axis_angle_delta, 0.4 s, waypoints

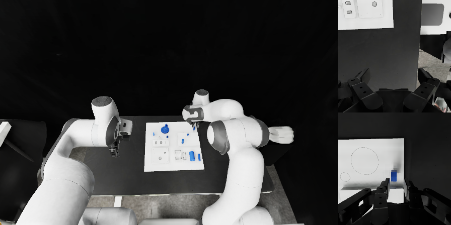R 640 -209 68, 0 -2 -100, 1 -100 2, 26. L 331 247 307, -2 1 -100, -100 1 2, 85. Camera -111 21 1093, 65 -3 -76, -2 -100 2

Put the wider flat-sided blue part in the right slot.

right position: 0.8 0.4 -0.8; rotation: 1.00 0.10 0.00 2.0; gripper: 2.6
